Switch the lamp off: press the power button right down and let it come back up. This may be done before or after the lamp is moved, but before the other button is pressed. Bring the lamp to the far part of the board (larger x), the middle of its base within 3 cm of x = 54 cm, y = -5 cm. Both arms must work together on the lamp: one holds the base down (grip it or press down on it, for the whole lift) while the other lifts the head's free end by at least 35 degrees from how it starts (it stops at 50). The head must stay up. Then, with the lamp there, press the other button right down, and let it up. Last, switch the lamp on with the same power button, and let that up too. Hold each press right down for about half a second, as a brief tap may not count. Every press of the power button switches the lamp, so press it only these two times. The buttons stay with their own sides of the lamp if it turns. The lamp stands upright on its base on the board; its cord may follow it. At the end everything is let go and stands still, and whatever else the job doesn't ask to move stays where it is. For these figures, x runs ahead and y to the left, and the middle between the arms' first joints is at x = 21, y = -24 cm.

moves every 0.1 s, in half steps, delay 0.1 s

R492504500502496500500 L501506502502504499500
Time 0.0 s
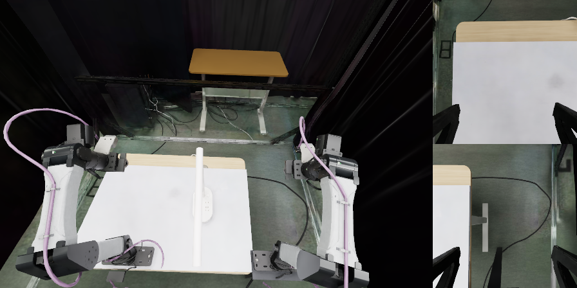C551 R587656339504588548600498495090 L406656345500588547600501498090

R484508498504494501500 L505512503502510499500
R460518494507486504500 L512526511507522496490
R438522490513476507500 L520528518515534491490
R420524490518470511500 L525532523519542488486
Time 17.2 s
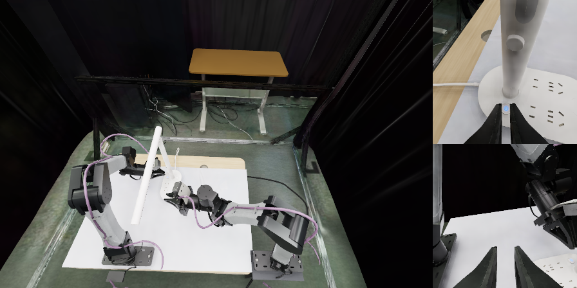C551 R456679320403512520521507598012 L440711364580557517522498402007

R499382440514478533500 L503500505
R498378442514480535500 L503500503
R500382451514482533500 L503500503
R502392459513484530500
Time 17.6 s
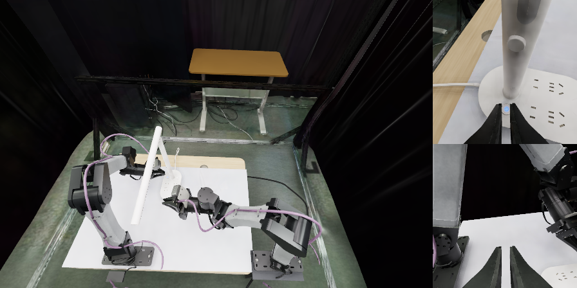C551 R455674313401507512513506599007 L440711364581557517522498402007

R505398464513486530500
R505402466511488528500
R505402466511488528500
R505400466511488528500
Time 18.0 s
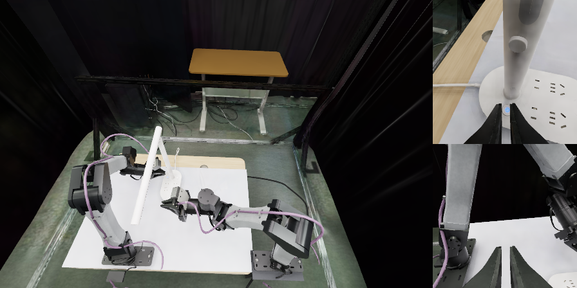C551 R454673310401505509509506599007 L440711365580557517522498402007

R506400467511488528500
R506404470511490528500
R506406475511492528500
R507410481512494526500
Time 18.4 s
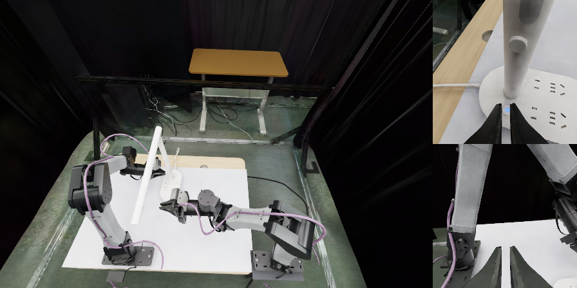C551 R454671308400504506506506600007 L440711365580557517522498402007

R506412483510494525500
R506414483510494525500
R508412484510494525500
R505422487511496523500
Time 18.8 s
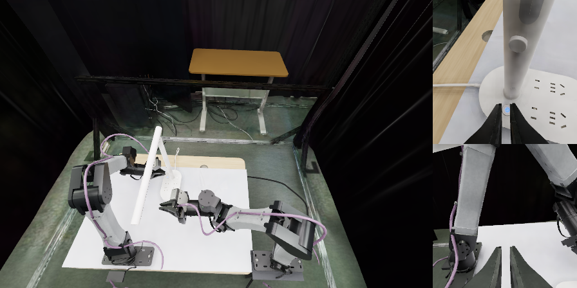C551 R455665306400498505505504600007 L440711365580557517522498402007

R504444491508496517500
R499472498504498507500
R496492501
R497496503
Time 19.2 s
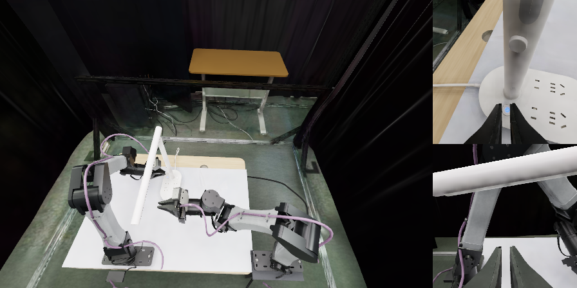C551 R455660305400492503503502600007 L440711365580557517522498402007

R497500503
R498504501
R500506502
R500508502
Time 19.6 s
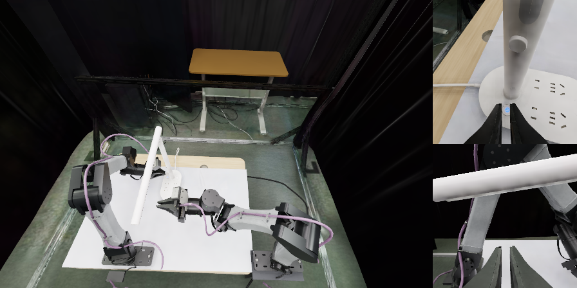C551 R455659305400491503503501600007 L440711365580557517522498402007

R500508502
R500506502
R500506502
hold
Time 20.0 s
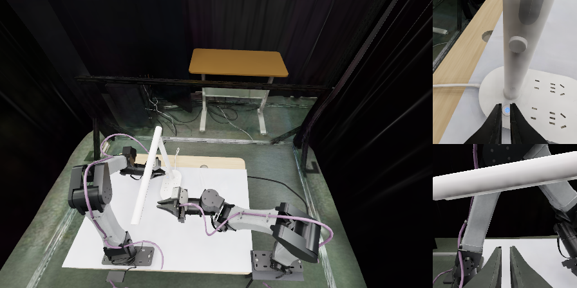C551 R455660305400492503503502600007 L440711365581557517522498402007

hold
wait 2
L502510499
L504520499
L509532498
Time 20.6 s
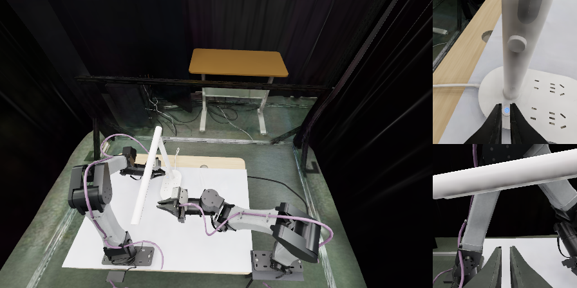C551 R455660305400493503503502600007 L440712364581557517522498402007

L510538501
L507534504
L502528507
L498524510
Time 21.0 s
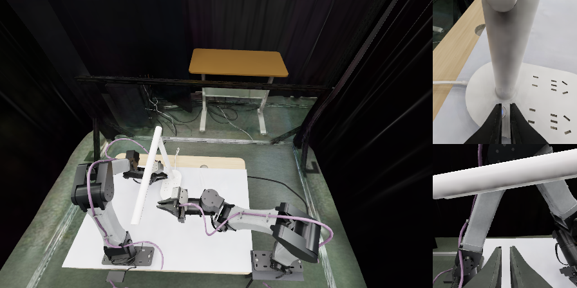C551 R455660305400493503503502600007 L442718363581557516521497402007

L496522507
L496520507
L495514505
L491520502
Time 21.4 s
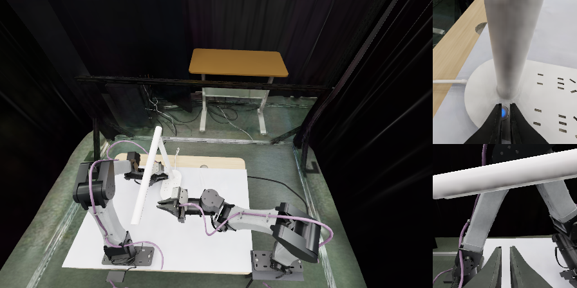C551 R455660305400493503503502600007 L443720364582555517521499402007

L490526499
L488532499497498505500
L488534497496498507500
L486532497496498509500
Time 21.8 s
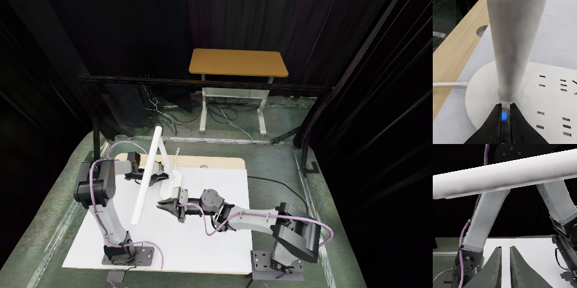C551 R455660305400493503503502600007 L443720364584552517521499402007

L487532495495498511500
L485532494495498513500
L485532494495498513500
L485532494495498513500
L485532494495498513500
L485532494495498513500
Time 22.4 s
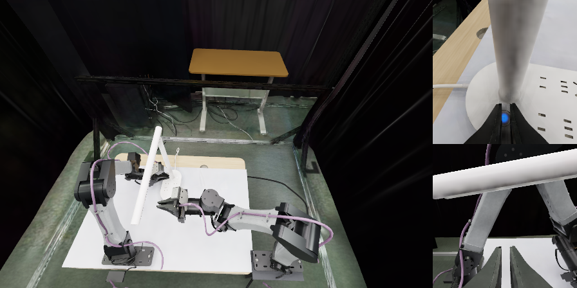C551 R455660305400493503503502600007 L443720364584551517520499402007

L485532494495498513500
L485532494495498513500
L485532494494498515500
R498500500 L487510495494498515500
R496500499 L486490497494498515500
R492500500 L489462487494498515500
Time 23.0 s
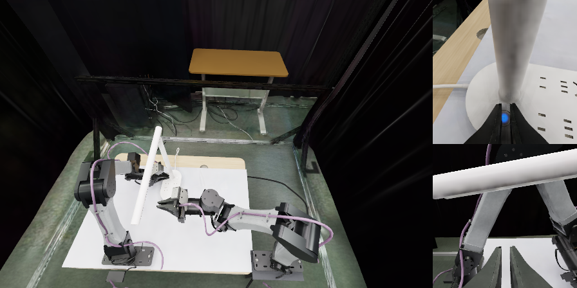C551 R455660305400493503503502600007 L443720364584551517520498402007

R487500501 L491436477494498515500
R487500501 L492438482499498512500
R486502498 L500450461502498507500
R484502498 L504474437
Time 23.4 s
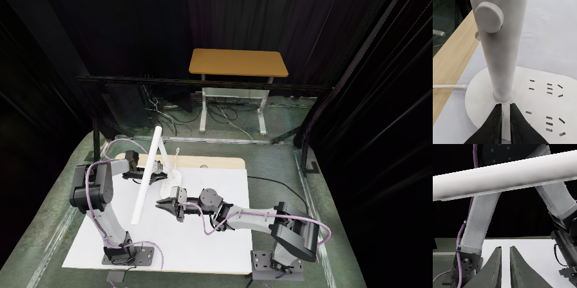C551 R454659306400492503503502600007 L443714361582555517521499402007

R480502497 L510486414
R486504498 L503482447505498505500
R484506500 L503482455509498506500
R479506503 L506488452509498504500
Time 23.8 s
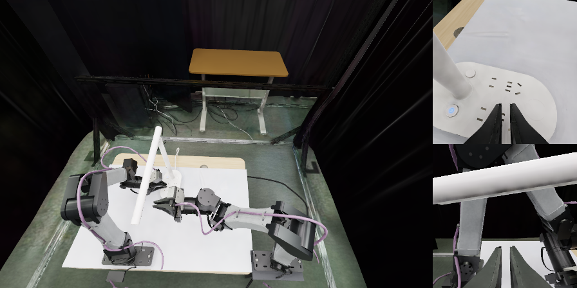C551 R452659305400492502502502600007 L444714348582555515521495402007

R474504504 L508492438507498504500
R470502503 L504508460507498504500
R468500504 L500522485509498504500
R468500504 L497532505509498504500
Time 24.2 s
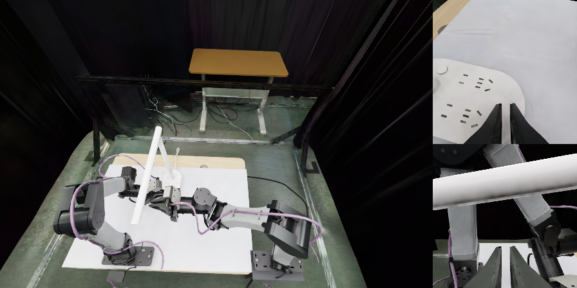C551 R447658306400491501501501600007 L446716338582555515521494402007

R468502504 L493536511509498504500
R474504504497504495500 L490534514509498504500
R476506504497504495500 L490532514509500504500
R483506504497504495500 L489532512506500508500
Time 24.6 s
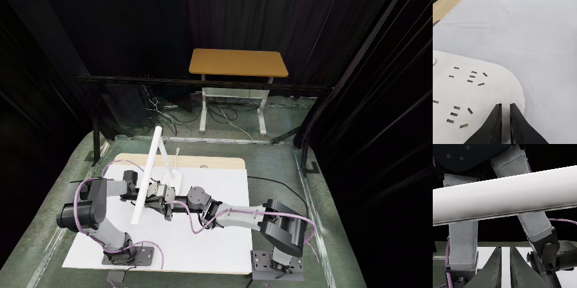C551 R443656306400491501501501600007 L447720338584553516521495402007

R486506505499504496500 L486538507503500511500
R491506502 L483538504502498515500
R493506502 L481538501499498518500
R494492500 L480538499498498522500
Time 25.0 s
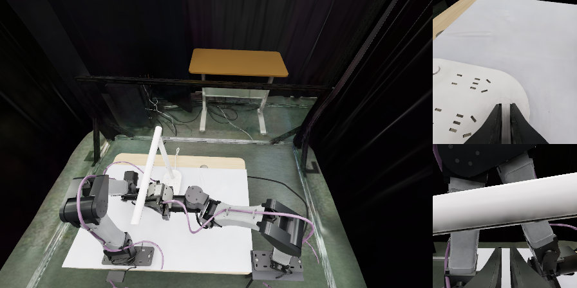C551 R442655306400491502502502600007 L447720339587547516520497402007

R496478501 L480538499498496524500
R497450497 L478538498498496524500
R500424494 L478538498496496524500
R504402491 L478538498495496526500
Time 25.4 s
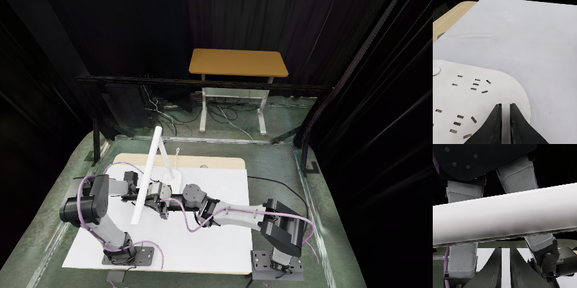C551 R440652306400493502502502600007 L448720339587546517520498402007

R509390490 L478538498495496526500
R509392496 L478538498495496526500
R508392500 L478538498495496526500
R509390506 L478538498495496526500
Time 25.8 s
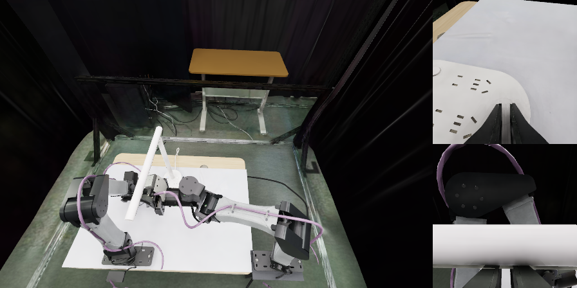C551 R440637306400494502502503600007 L448720339587546517520498402007

R512388509 L478538498495496526500
R516386517 L478538498495496526500
R516394519 L478538498495496526500
R516422517 L478538498495496526500
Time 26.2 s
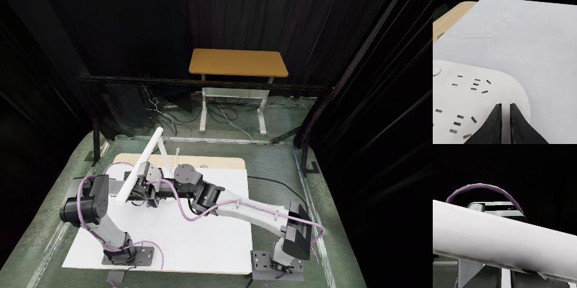C551 R439621308400493503503502600007 L448720339587546517520498402007

R513442516 L478538498495496526500
R506462516 L478538498495496526500
R504464517 L478538498495496526500
R504466517 L477538500495496526500
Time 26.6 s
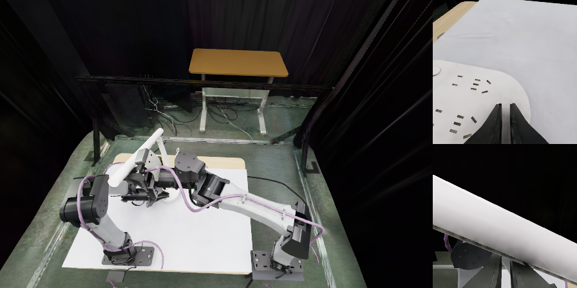C551 R441613311400492503503502600007 L448720339587546517520498402007

R502474515 L477538500495496526500
R501482511 L475538500495496526500
R501484511 L477538500495496526500
R501484511 L478538498495496526500
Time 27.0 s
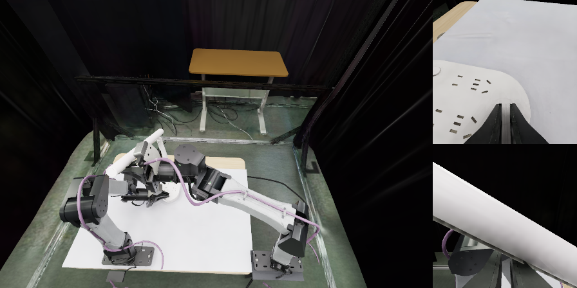C551 R441610312400493503503502600007 L448720339587546517520498402007

R501480513 L478538498495496526500
R501478513 L478538498495496526500
R501478513 L478538498495496526500
R502484509 L478538498495496526500
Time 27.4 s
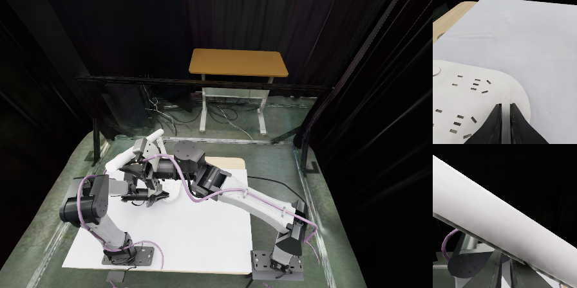C551 R440607313400493502502502600007 L448720339587546517520498402007

R502490507 L477538500495496526500
R503494505 L478538498495496526500
R502494507 L477538500495496526500
R502494507 L475538500495496526500
R503494505 L477538500495496526500
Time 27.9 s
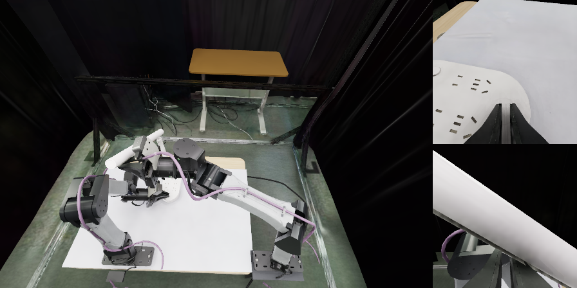C551 R441607313400493502502502600007 L448720339587546517520498402007

R501494504 L478538498495496526500
R501496504 L478538498495496526500
R501496504 L478538498495496526500
L478538498495496526500
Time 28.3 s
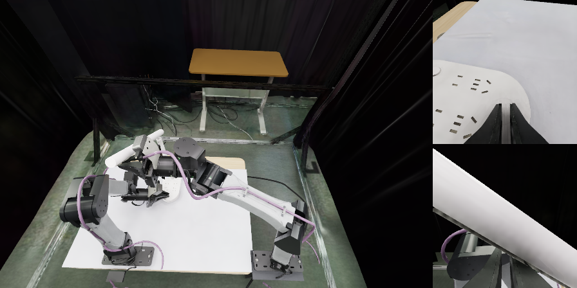C551 R441606314400493502502502600007 L448720339587546517520498402007

L478538498495496526500
L475538500495496526500
L477538500495496526500
L478538498495496526500
R502514509499502498500 L478538498495496526500
R504528516497502495500 L478538498495496526500
R510554527497504489500 L478538498495496526500
R513580536496506483500 L478538498495496526500
R514586533497504481500 L478538498495496526500
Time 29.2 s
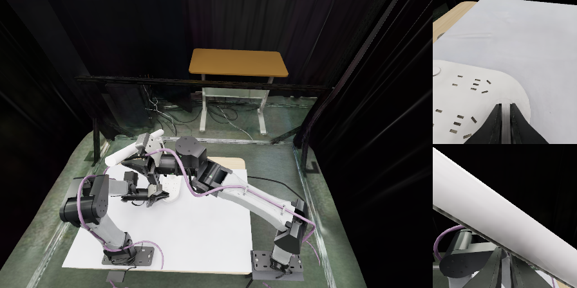C551 R442614321400498507507504600007 L448720339587546517520498402007

R518582525498502483500 L478538498495496526500
R521576522500502484500 L478538498495496526500
R524578521500502484500 L477538500495496526500
R521548507501498488500 L475538500495496526500
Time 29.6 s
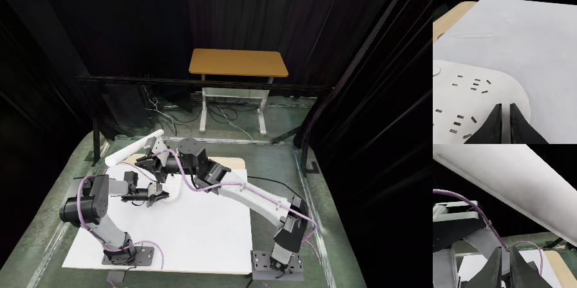C551 R443626327401507511512505599007 L448720339587546517520498402007

R521546505501498488500 L477526500495496526500
R521550507501498488500 L480516499495496526500
R523574514498500483500 L479506501495496526500
R519560507500498485500 L479506501496496524500
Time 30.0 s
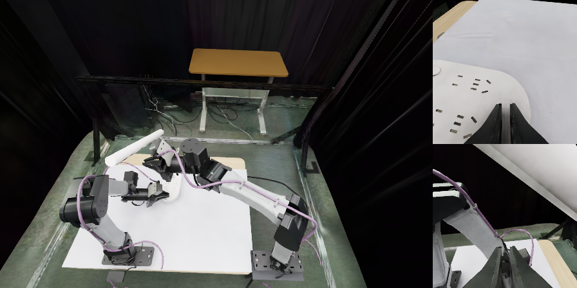C551 R446634332402513514515505599007 L447720339586548517520499402007

R518562509500498485500 L482482508495496519500
R518570511498498483500 L486458513496496515500
R518592517495498480500 L489434520498498514500
R514576510496498483500 L491438518502498509500
